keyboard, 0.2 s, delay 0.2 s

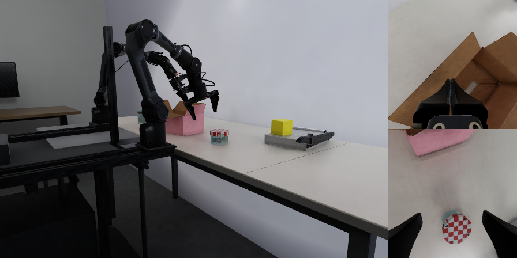R 44 145 1173, 19 95 26, 88 -28 39, 99. L -43 107 1452, 50 87 -4, -7 -1 -100, 0. Camera 271, 0 18 98, 100 1 0

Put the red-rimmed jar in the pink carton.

R> d10 f1 s6 k5 j2
